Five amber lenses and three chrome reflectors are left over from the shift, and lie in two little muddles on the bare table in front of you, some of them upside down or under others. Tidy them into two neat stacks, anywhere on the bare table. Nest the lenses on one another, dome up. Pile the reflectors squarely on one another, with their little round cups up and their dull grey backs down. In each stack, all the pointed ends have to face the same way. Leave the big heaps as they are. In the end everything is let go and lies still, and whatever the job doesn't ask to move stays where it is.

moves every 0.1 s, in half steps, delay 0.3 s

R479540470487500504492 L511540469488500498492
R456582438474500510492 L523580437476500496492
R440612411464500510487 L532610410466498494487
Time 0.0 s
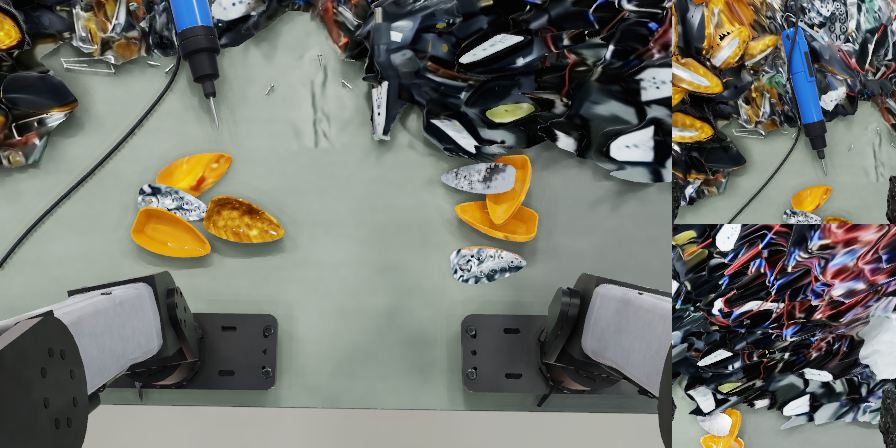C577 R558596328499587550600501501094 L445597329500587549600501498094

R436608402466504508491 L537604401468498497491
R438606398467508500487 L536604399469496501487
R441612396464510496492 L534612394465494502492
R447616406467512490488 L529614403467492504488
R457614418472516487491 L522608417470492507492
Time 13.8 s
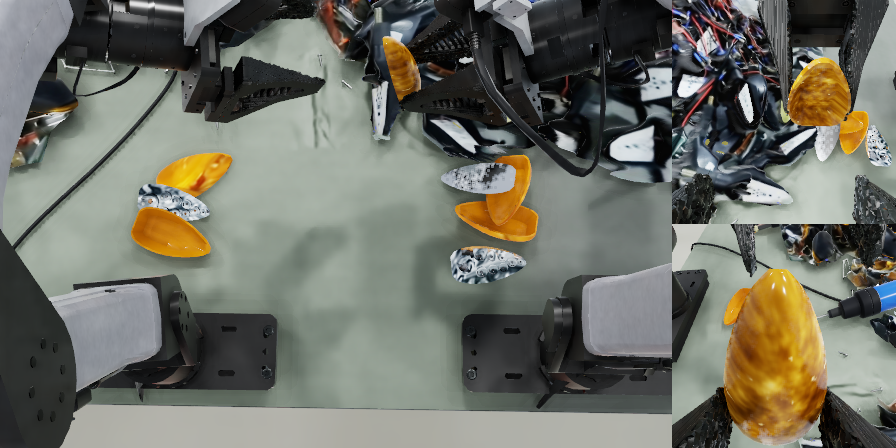C577 R507636309412545487495518598041 L489630314589545510516490402065

R502554452416556388500 L415570416373386521500
R503554458429564382500 L417566417377380519500
R504554464450578378500 L419566417384376516495
R504554474468586377500 L419564417388372513495
R501558480492600381500 L421566419394368512500
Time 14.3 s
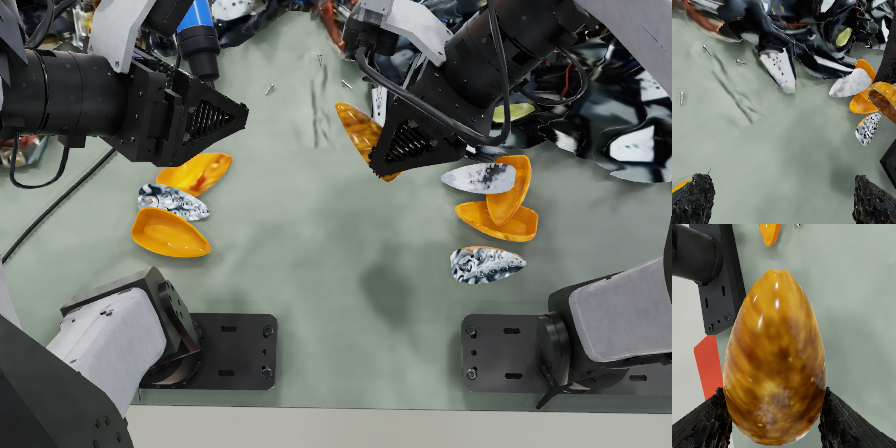C577 R504646296443571459530564570041 L470639306566571523572448454065

R496562487514608385500 L423564420398366513500
R497566495529602403500 L426566420406366514500
R496568499538594419500 L428568423412364515500
R497570516535572447500 L454572439433396513500
R497570532529552473500 L477576457452428510500
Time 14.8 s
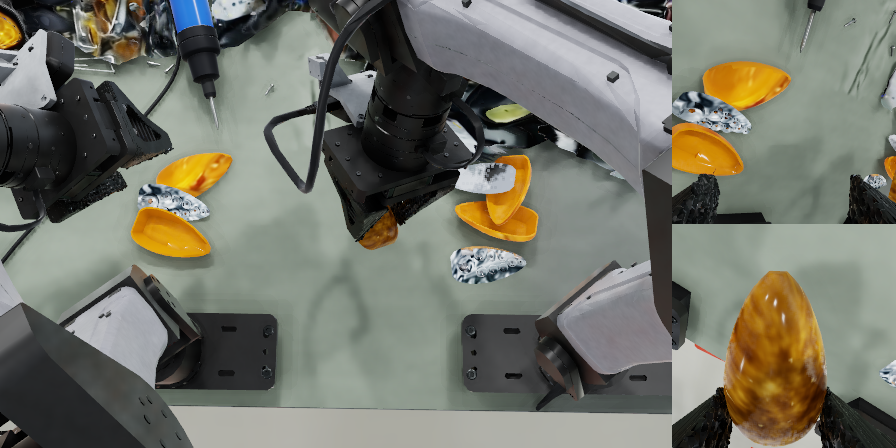C577 R503654284483588456586535538041 L453647298543588520578452540061

R496566538522532488500 L491556472470458507500
R494560534517518495500 L496538479481476505500
R488548532516512499500 L498520486489486504500
R489540529514508500500 L503518482489492502500
R491532527514506500500 L506518479488494500500
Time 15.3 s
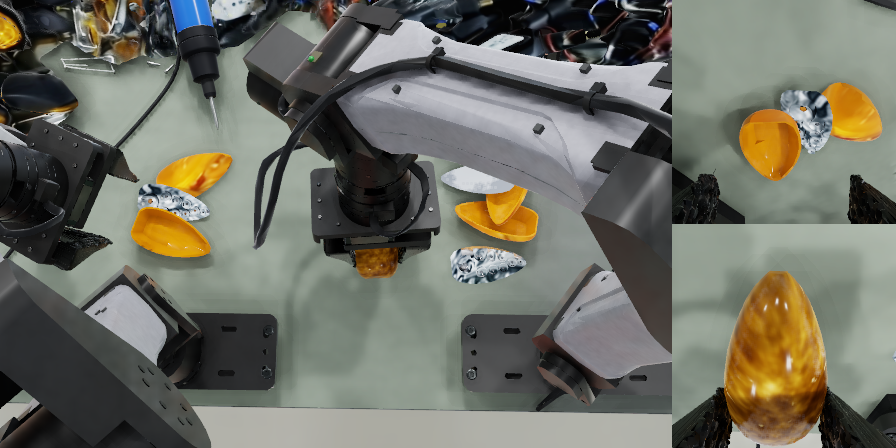C577 R504666280503595469600498506041 L444658290529595508540480589061

R494526525512504500500 L508518477488496500500
R494520523512504500500 L507514481490496500500
R496516522510502500500 L504508489494498499500
R499514520511502498500 L501502494
R499514518511502498500
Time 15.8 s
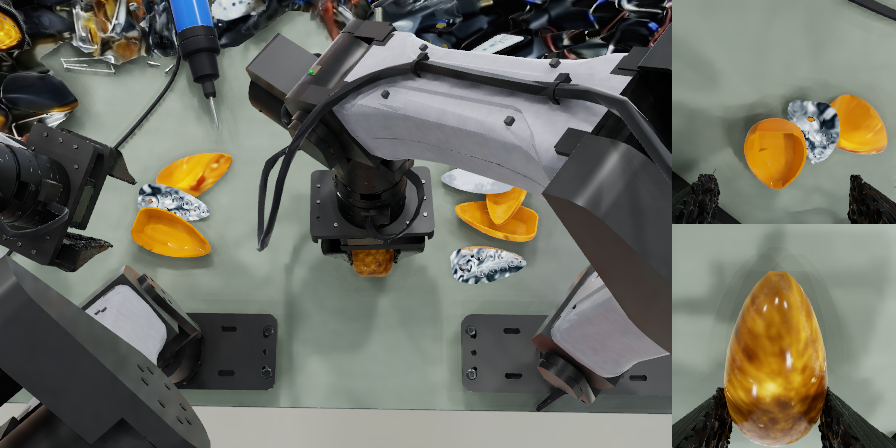C577 R503671281502596471600498503041 L444659289528596508536482591061

R499514518511502498500
R499512516509502497500
R500506512506502499500
R499504506
R500500502
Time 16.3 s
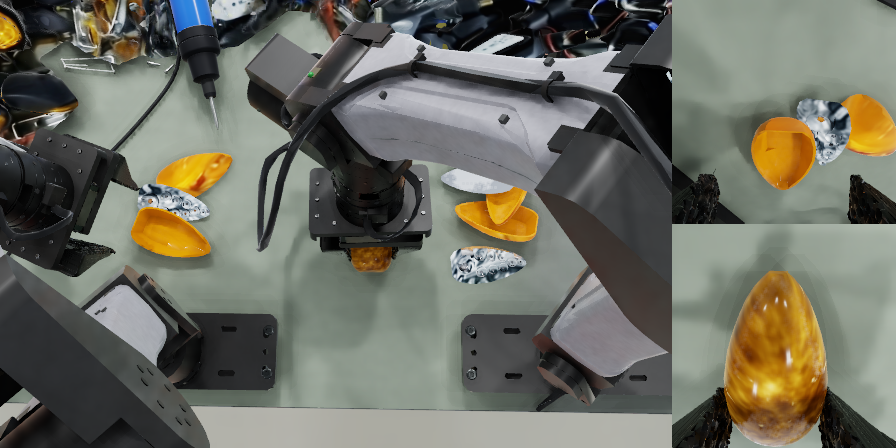C577 R502672282502596474600498502041 L444660288528596505536484592061

hold
hold
hold
R500498500500500500517 L506512499
R500498500500500500517 L510522500
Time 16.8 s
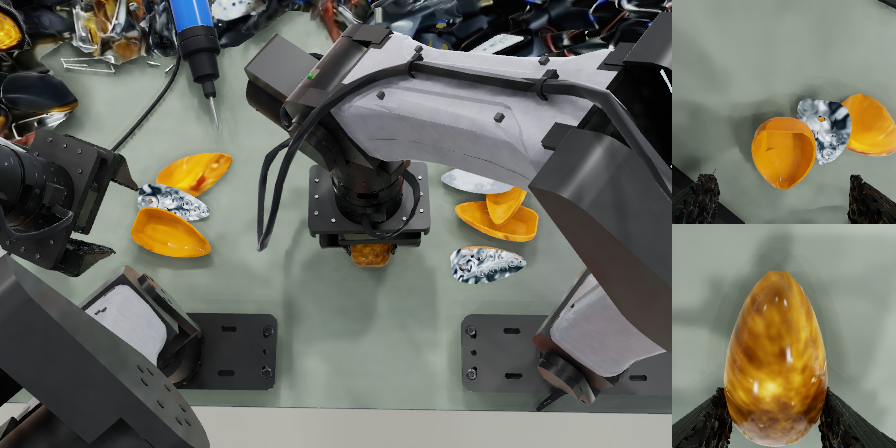C577 R502673284503597476600498502041 L444660288528596505536484592061

R500494500500500500510 L510530502502500498500
R500490500 L506530511
R500472500 L504530515506498503500
R500454500 L505532519506498503500
R500436500 L503528519506498503500
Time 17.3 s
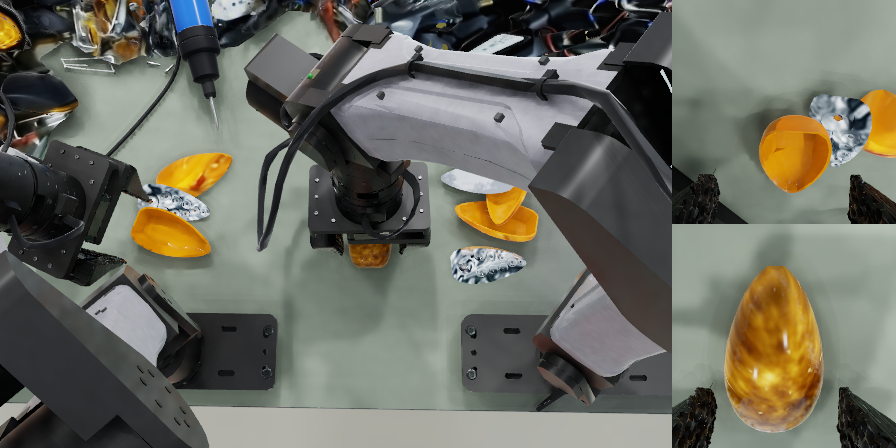C577 R502673284503597476600498502057 L446663286530595503536486592061

R498422500 L501522518506496501500
R502438498 L497512520506496501495
R507458493 L497504518506496501495
R512474492 L497502516506498501495
R507478493 L500500514504498501495
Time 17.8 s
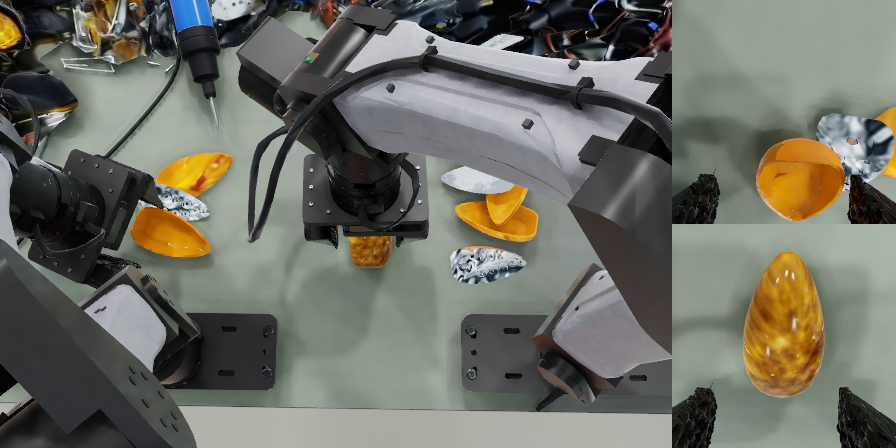C577 R501666284501597477600499502057 L448669286529596503537486592059

R505480497 L500500512504498501495
R502480498 L500500510504498499495
R500482500 L500500510504498499495
R500488502 L501500508502498498495
R500494500 L503498507502498498495
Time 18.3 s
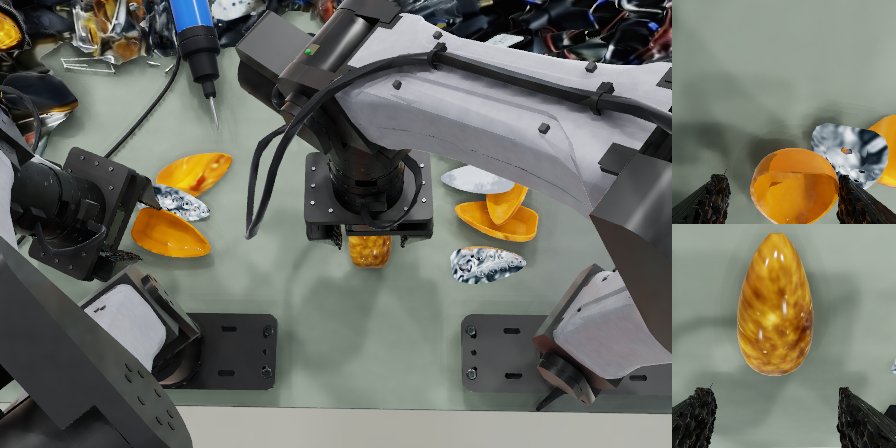C577 R502664283503597476600497501057 L447670287528596504536485592050

L502498502500500498495
L502498502502500500495
L500498500500500500495
L500498500500500500495
L500498500500500500495
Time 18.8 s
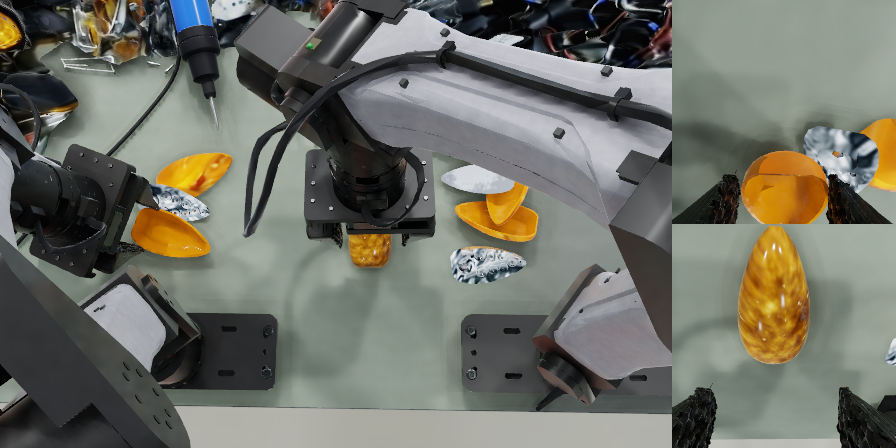C577 R502662283503597476600497501057 L447670288528596506535484592041

L500498500500500500495
L500498500500500500495
L500500500500500500495
L500500500500500500495
L500498500500500500495
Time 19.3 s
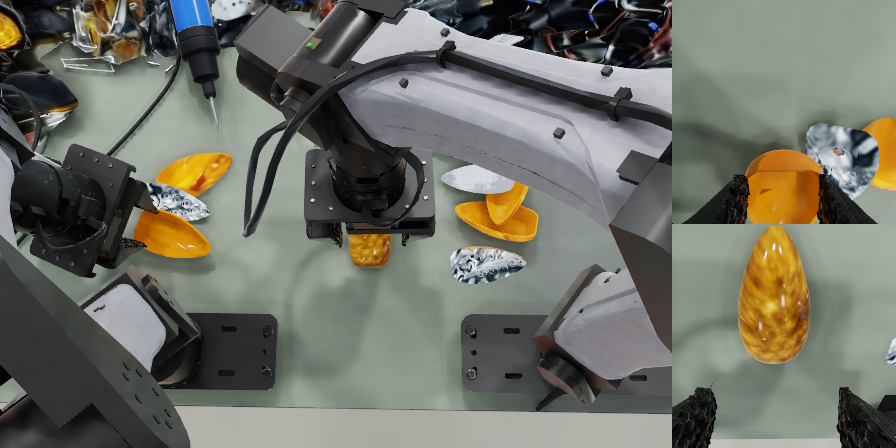C577 R502662283503597476600497501057 L448670288529596506535484592033

L500498500500500500495
L500500500500500500495
L500500500500500500495
L500500500500500500495
L500498500500500500495
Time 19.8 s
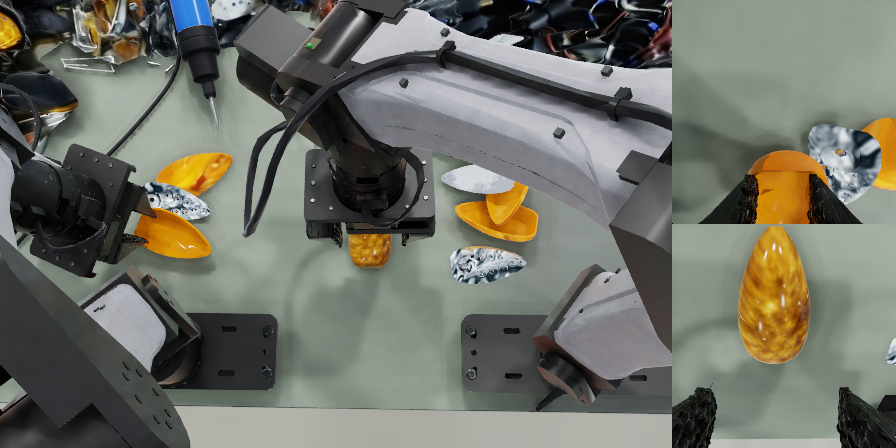C577 R502662283503597476600497501057 L448670288529596506535484592024

L500498500500500500495
L500500500500500500495
L500500500500500500495
L500500500500500500495
L500500500500500500495
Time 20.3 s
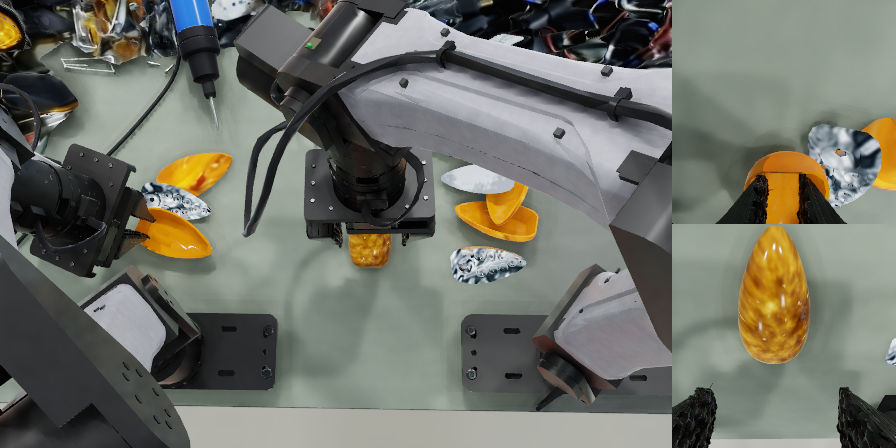C577 R502662283503597476600497501057 L448670288529596506535484592016

L500500500500500500495
L500500500500500500495
hold
hold
hold
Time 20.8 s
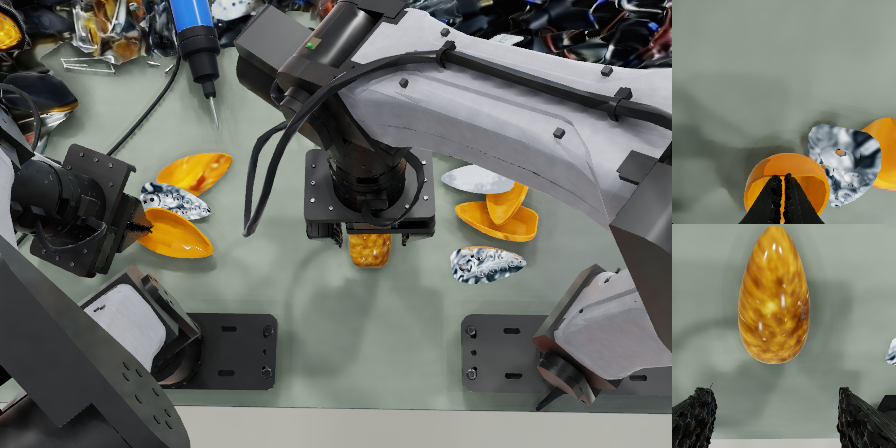C577 R502662283503597476600497501057 L448670288529596506535484592002

hold
L500492500
L500486500
L500476500
L500466502
L498466502
L500470500
L503480496
L503484496
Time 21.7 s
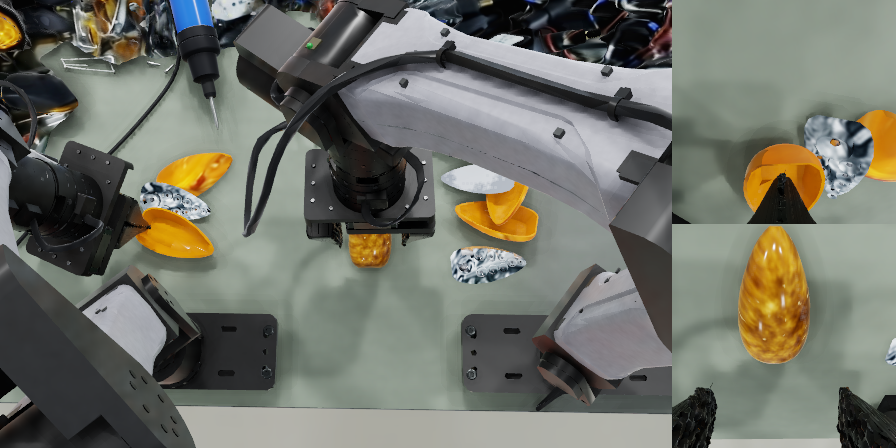C577 R502662283503597476600497501057 L447668288528596506535484592000

L500488498
L500488500
L498488502
L497488504
L498492502
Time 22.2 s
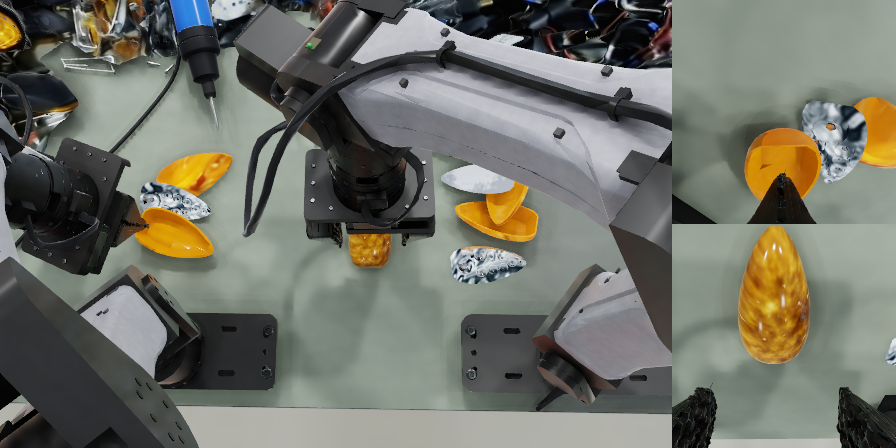C577 R502662283503597476600497501057 L448666288529596505535484592000

L500496500
hold
hold
hold
hold
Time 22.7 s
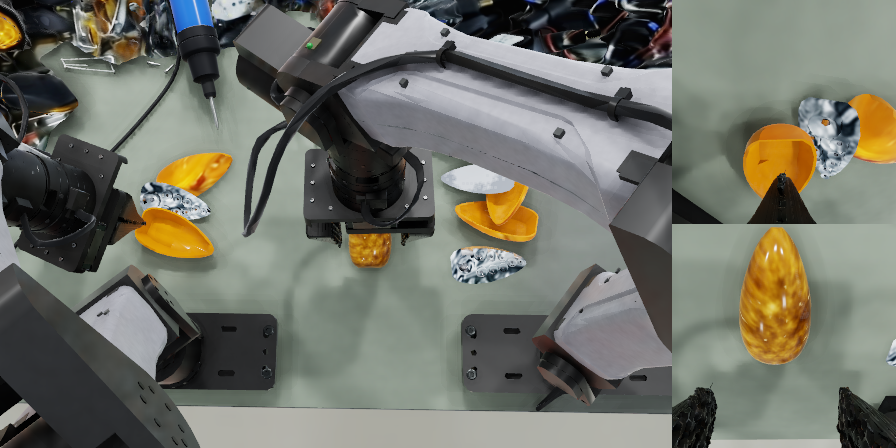C577 R502662284503597476600498501057 L447664288529596506535484592000

R543488520508520499500 L510496512503544509510
R585474537516542501500 L520492524506586515510
R623464550525558498500 L525490531507622519515
R643466543524562490500 L520496526504634523509
R649474532517562483500 L516500523502640523514
R652478524512562478500 L514500523504642525510
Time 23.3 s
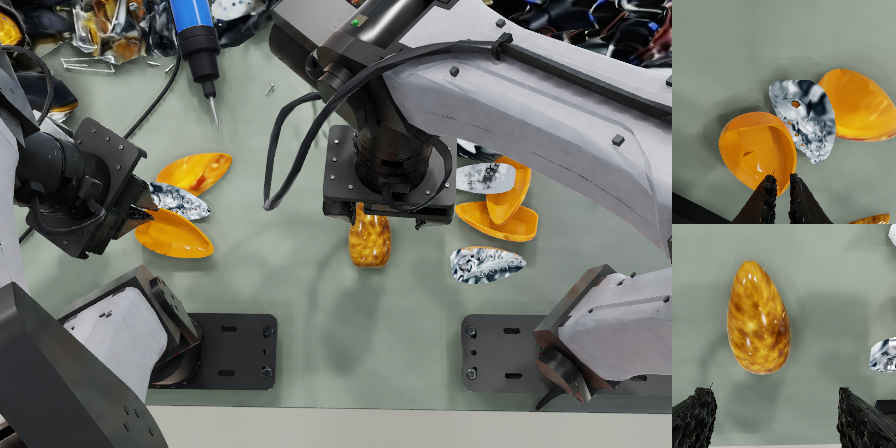C577 R508659289496598483599502487057 L451662291527596502558482580011

R607492502501540480500 L512498526502644523514
R560504482494516485500 L509496528502646525509
R523512472488498490500 L507496530500648524514
R515514474489496492500 L507498530498650524510
R515514474489496494500 L505502529496648524514
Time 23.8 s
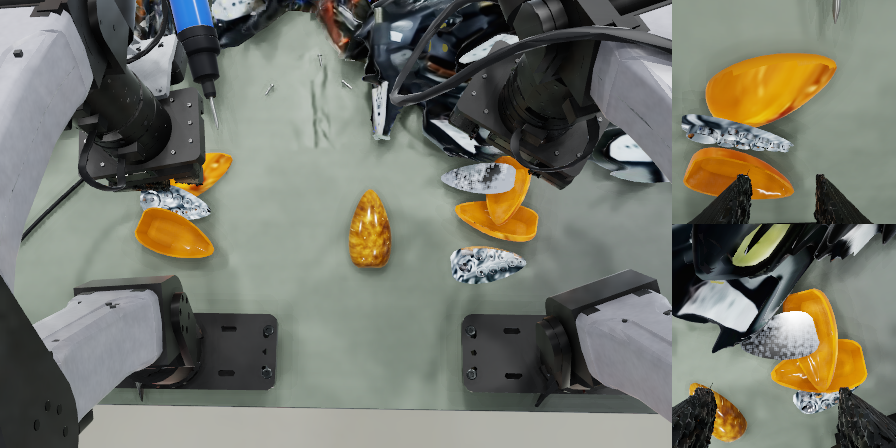C577 R531651301496600504585505447057 L459660298511599489599489504033

R512514476489496494500 L503506531494646525509
R510512477491496494500 L492524523494608521505
R507508485492496497500 L483540517497574518500
R506504491 L479538515500542512500
R503502496 L482534509500526510500
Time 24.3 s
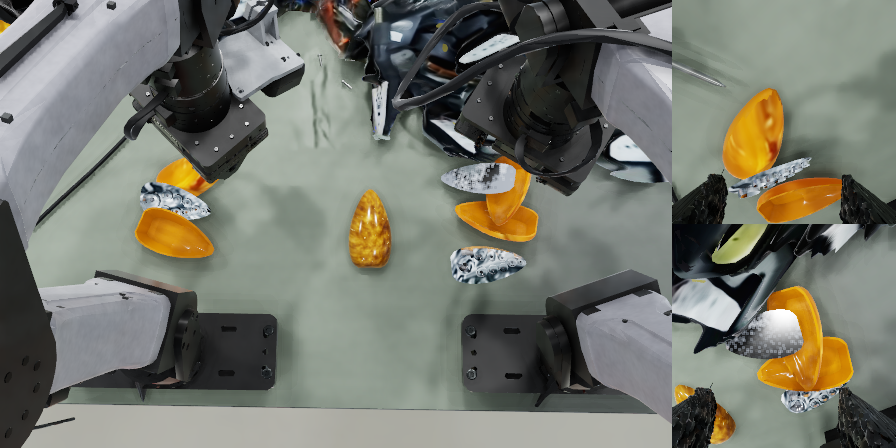C577 R533652299498600501585502447057 L465659303491599490566498425053

L485526504501516508500
L486524502499512508500
L486524500499510508500
L486522498499508508500
L488518498499506508500
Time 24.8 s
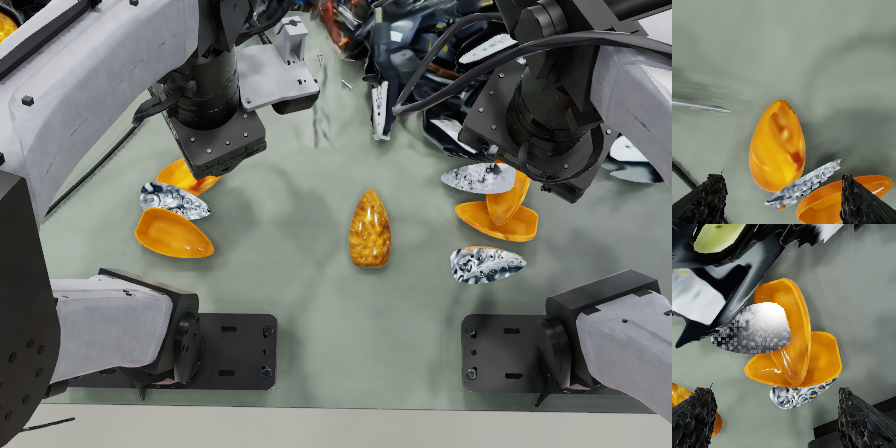C577 R534652297500600499586500449057 L464661305486599492549500413054

L494510501
L497506504
hold
hold
hold
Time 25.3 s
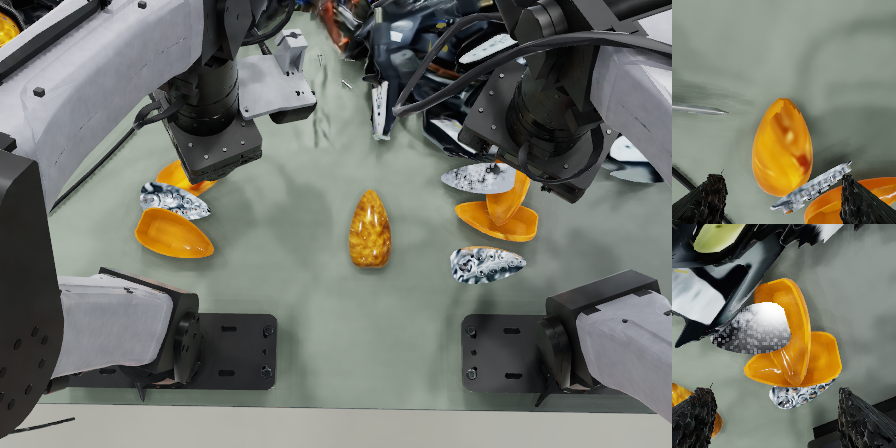C577 R534652297500600499586500449057 L462664305482598493545501411054

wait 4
L497512495496498499500
L495524493
L493530495
L494530499498500500500
L495530505
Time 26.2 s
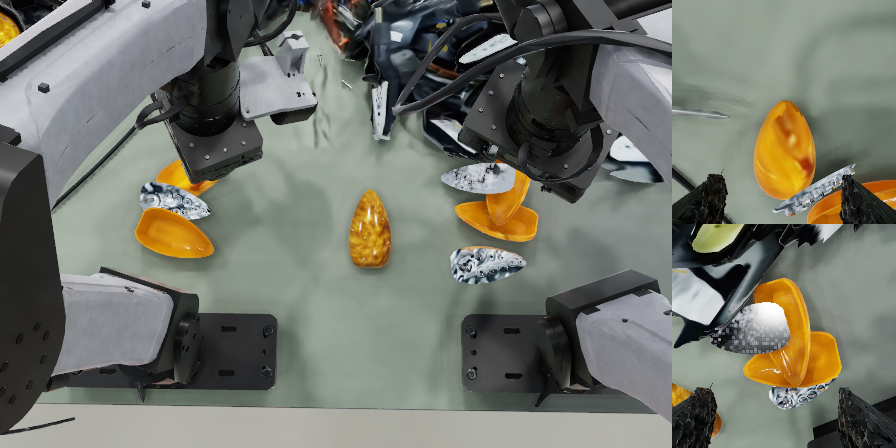C577 R534652297500600498586499449057 L462664305482598493545502410054

L495532507
L493528507
L494520511
L496510511507498497495
L496504511504498499495
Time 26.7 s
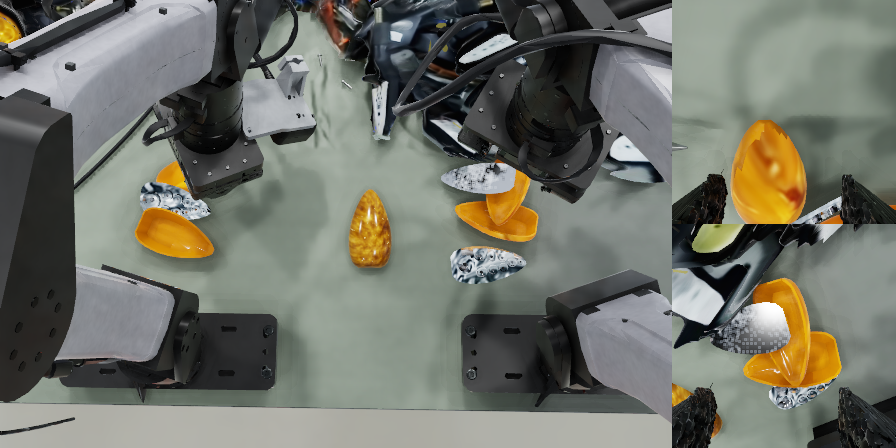C577 R534652297500600498586499449057 L461671303480597489544498410054

L497502508504498499495
L497500508502498498495
L497500508502498498495
L497498506502498500495
L497498504502498500495
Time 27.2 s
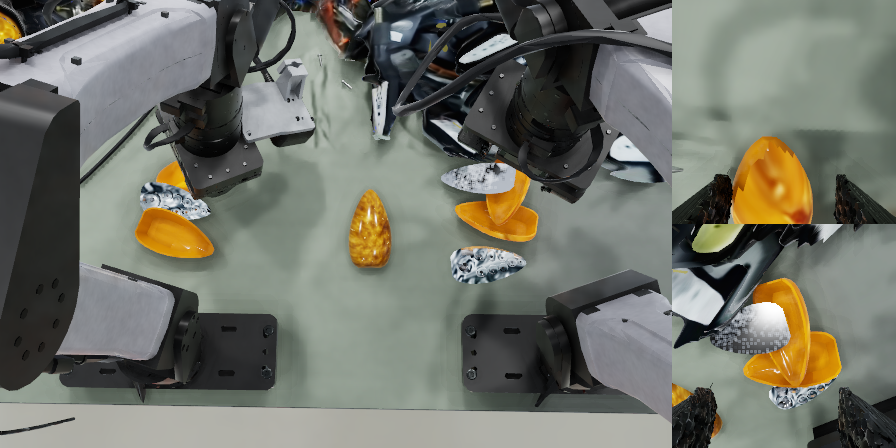C577 R534652297500600498586499449057 L461673303481598490544499410047

L499498504500500500495
L499498504500500500495
L500498502500500500495
L500498502500500500495
L500498502500500500495
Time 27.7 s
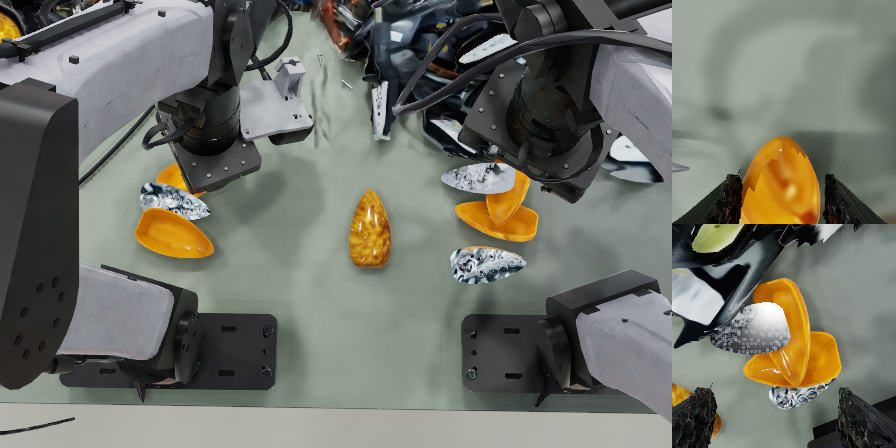C577 R534652297500600498586499449057 L461674304481598490544499410038

L500498502500500500495
L500498502500500500495
L501498506500506500508
L500496510500514500500
L501496516502522500500
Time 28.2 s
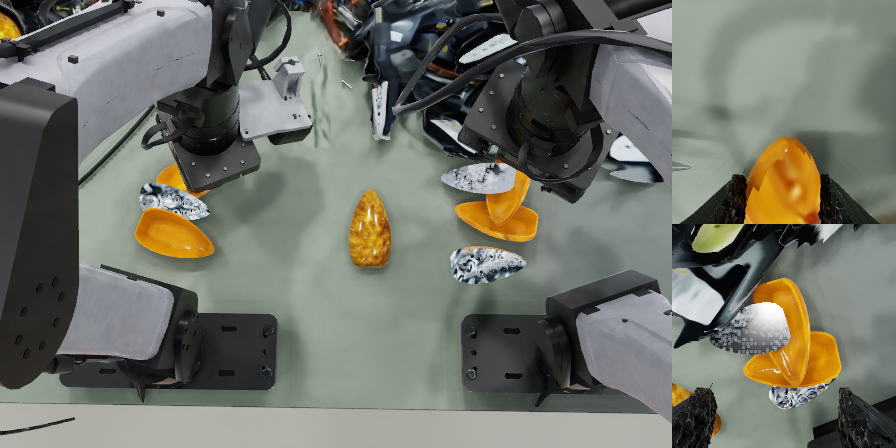C577 R534652297500600498586499449057 L460674304481598490544499410035

L500496522502530500500
L502492525502528498500
L502490527504526499500
L504478525504518499500
L503468521504512499500
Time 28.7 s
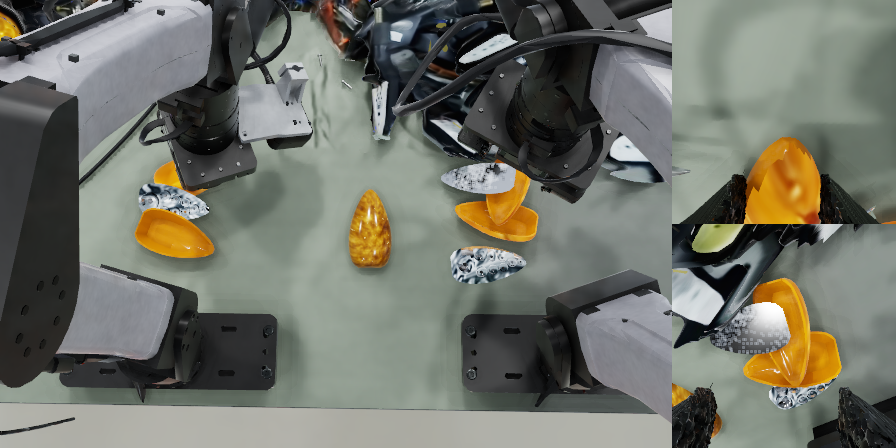C577 R534652297500600498586499449057 L460674304480598490537498407035

L503464517504506499500
L499462504
L499470496
L497474495
L499480496
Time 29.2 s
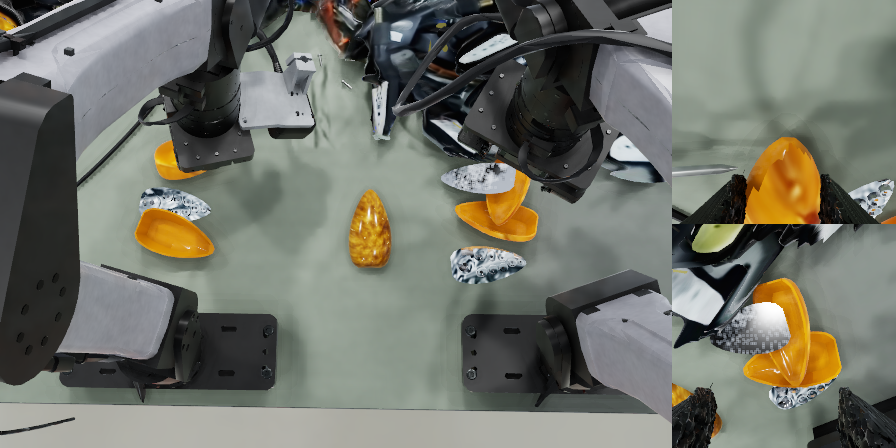C577 R534652297500600498586499449057 L461671308480598494527499404035

L498482498
L500482500
L500482502
L500484502
L500490500
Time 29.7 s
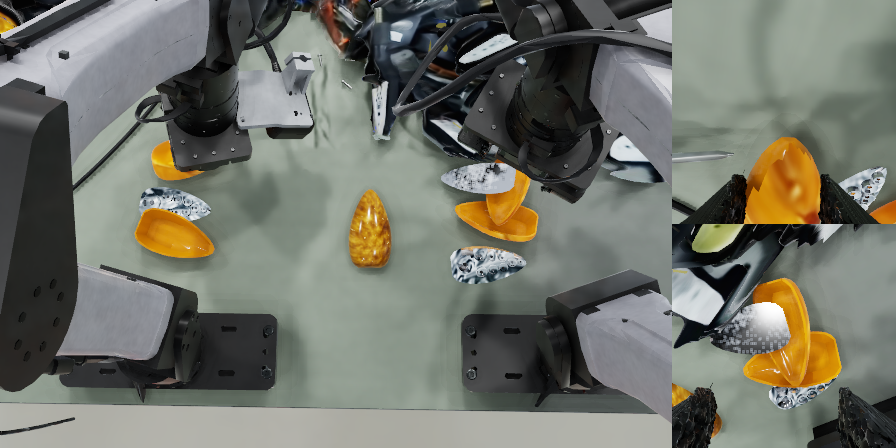C577 R534652297500600498586499449057 L460670308480598493526498404035

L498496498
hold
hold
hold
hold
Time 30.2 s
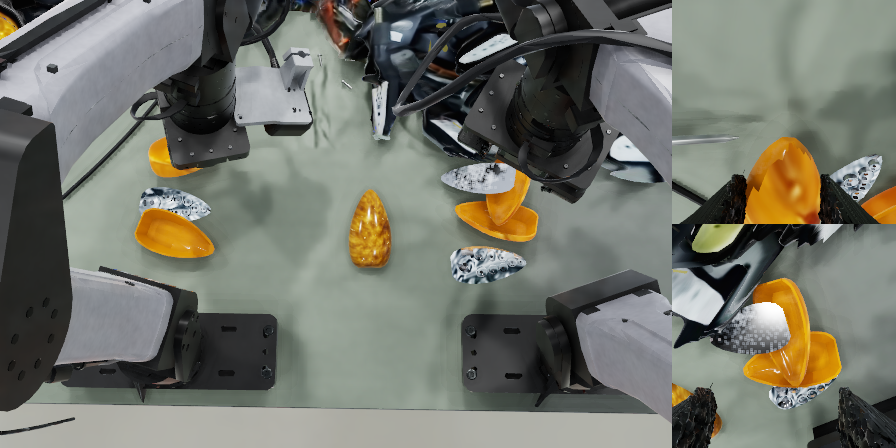C577 R534652297500600498586499449057 L460667308480598494526499403035

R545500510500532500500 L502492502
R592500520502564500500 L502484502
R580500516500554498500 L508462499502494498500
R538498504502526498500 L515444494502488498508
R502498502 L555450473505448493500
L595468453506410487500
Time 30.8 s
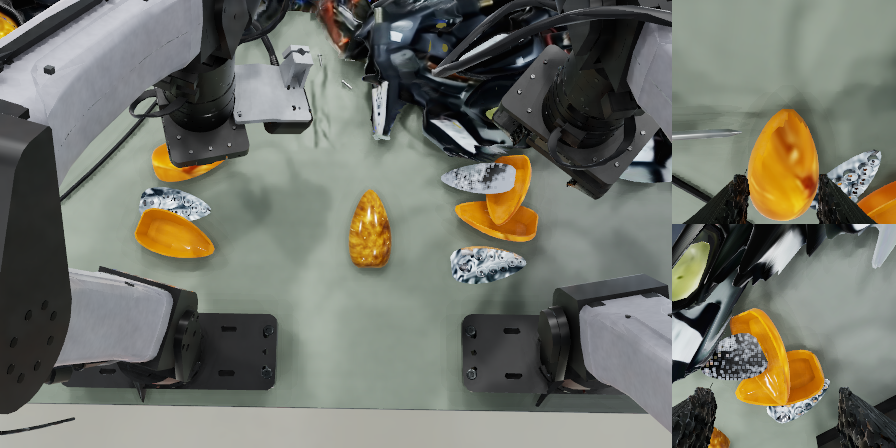C577 R540653299499600498576500435057 L460667308480598494526500403034

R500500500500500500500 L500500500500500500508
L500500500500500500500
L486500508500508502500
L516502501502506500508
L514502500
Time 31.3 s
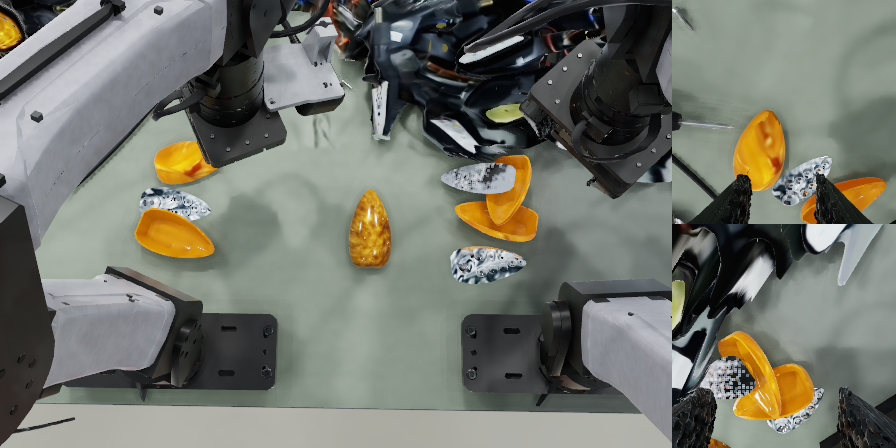C577 R545653300499600498568500426057 L466658307483599497541504409031

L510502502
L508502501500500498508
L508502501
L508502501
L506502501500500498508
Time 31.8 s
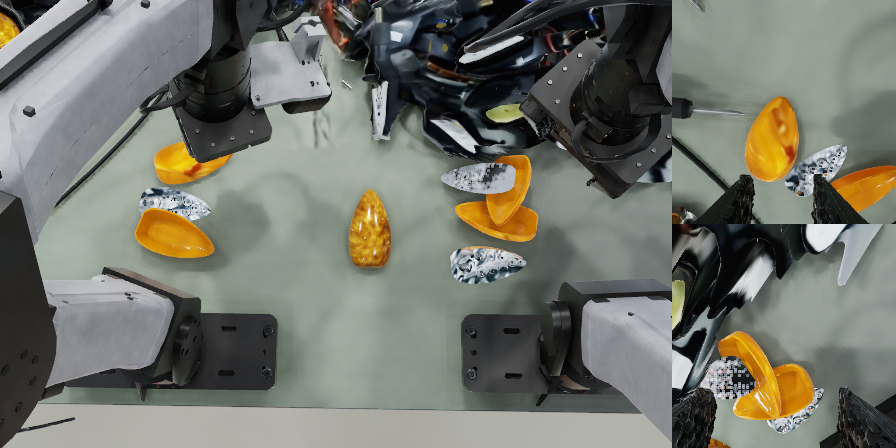C577 R545653300499600498568500426057 L466658307482598497538505408029

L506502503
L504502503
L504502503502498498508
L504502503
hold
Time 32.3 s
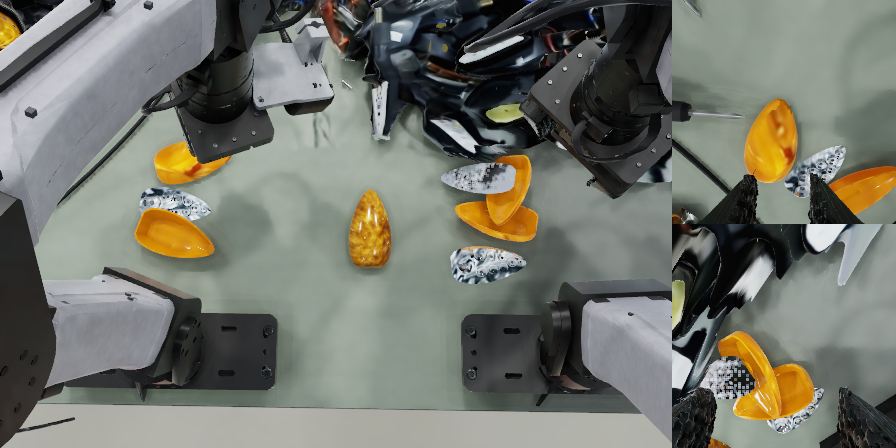C577 R545653300499600498568500426057 L466658307482598498538505407026

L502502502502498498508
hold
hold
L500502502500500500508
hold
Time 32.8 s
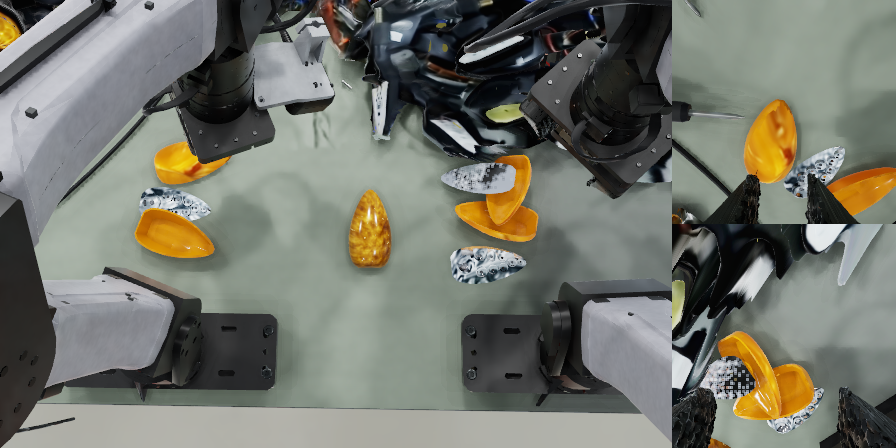C577 R545653300499600498568500426057 L466658307482598498538505408023

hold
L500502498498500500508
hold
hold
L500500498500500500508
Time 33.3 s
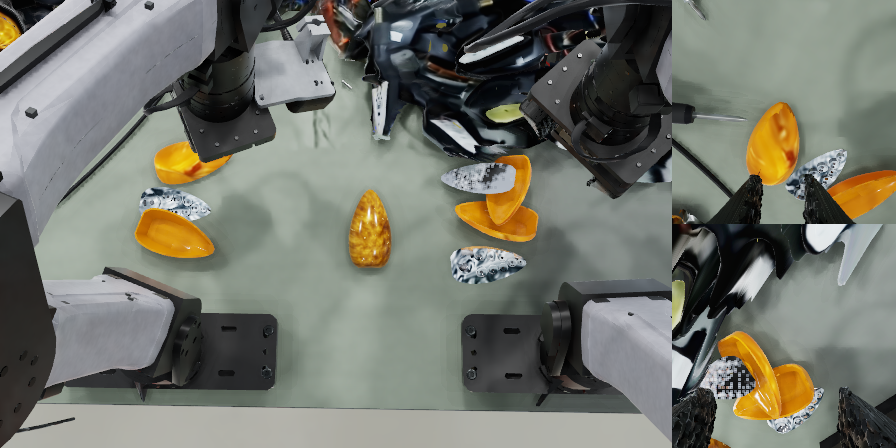C577 R545653300499600498568500426057 L466658308482598498538505408021

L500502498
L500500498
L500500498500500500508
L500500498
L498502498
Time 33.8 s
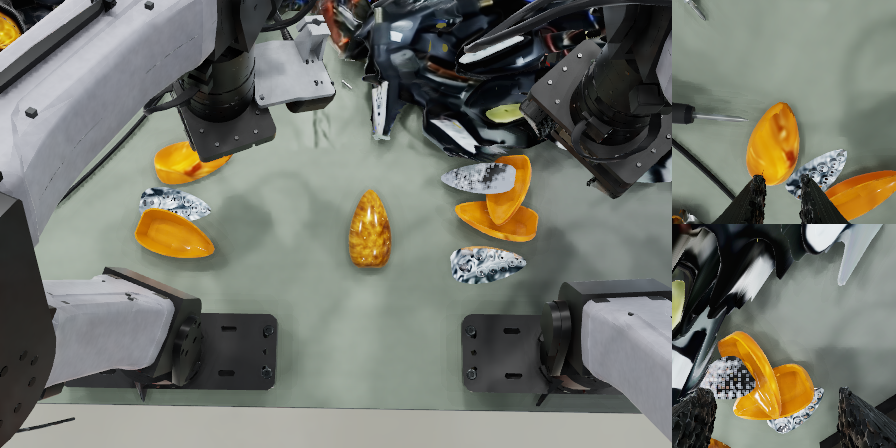C577 R545653300499600498568500426057 L466658308482598498538505408019

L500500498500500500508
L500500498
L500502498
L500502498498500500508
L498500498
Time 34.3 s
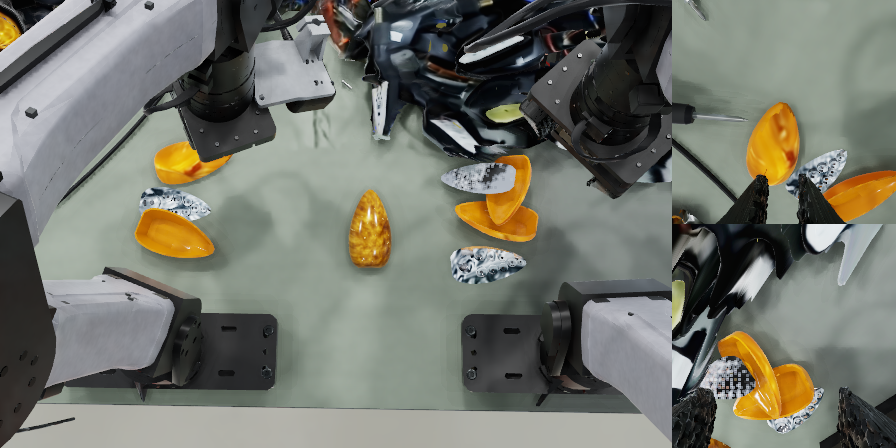C577 R545653300499600498568500426057 L466658308482598498538505408016

L498500498
L498500500500500500508
hold
hold
L498500500500500500508
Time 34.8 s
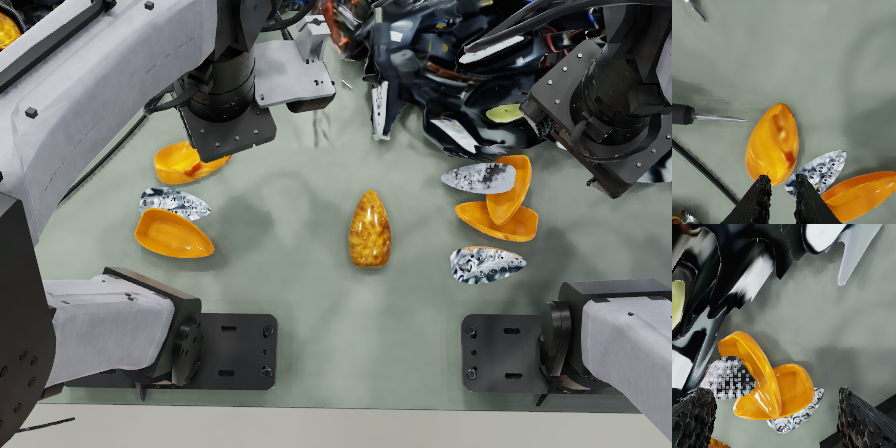C577 R545653300499600498568500426057 L467658308483598498539505408014

hold
hold
L500500500500500500508
hold
L500500500
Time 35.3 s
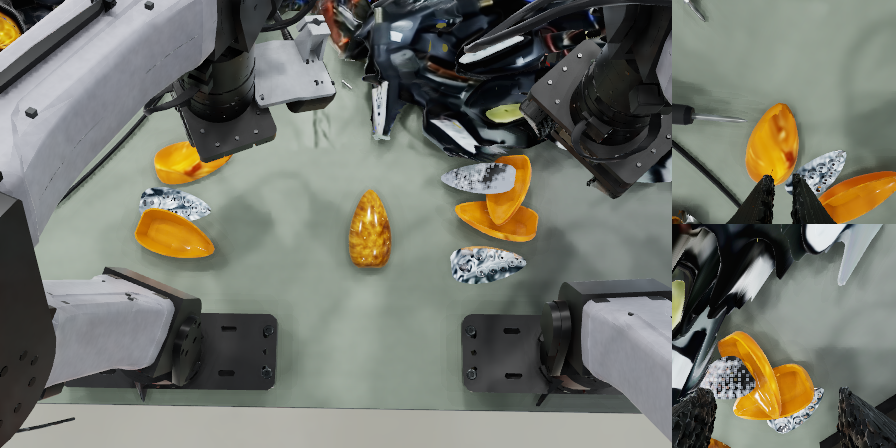C577 R545653300499600498568500426057 L467658308483598498539505408011

L498500500500500500508
hold
hold
L500500498500502500508
hold
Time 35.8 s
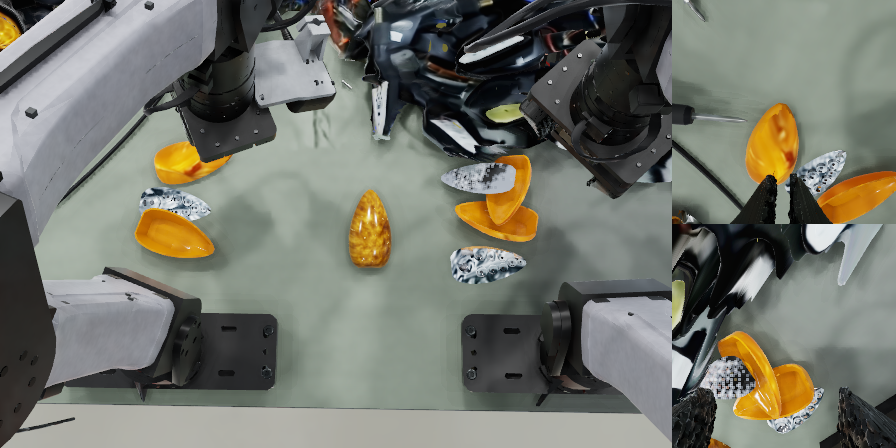C577 R545653300499600498568500426057 L467658308483598498539505408008

hold
L500500500500500500508
hold
L500502500
L500502500500500500508
